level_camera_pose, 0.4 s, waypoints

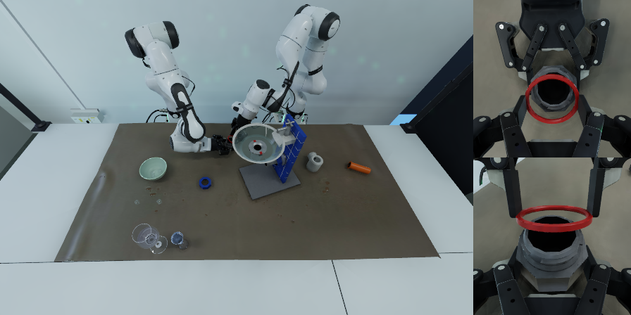R -17 861 717, 84 42 35, 38 1 -92, 67. L 1 812 722, -37 91 -17, -36 2 93, 66. Camera 878, 2 81 59, 100 -2 0
R496715429584542535538501408067 L500703431463591483464502593066

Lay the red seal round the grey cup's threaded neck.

R496715429584542535538501408027 L495705429461591485464501593026
